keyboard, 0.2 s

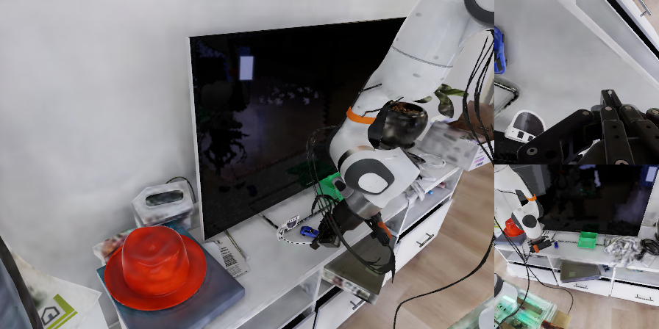R 207 635 637, -51 86 5, -14 -2 -99, 3. Camera 721, 1 51 86, 100 -2 0

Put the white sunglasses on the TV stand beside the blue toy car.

> a10 f14 s8 i1 q1 x2
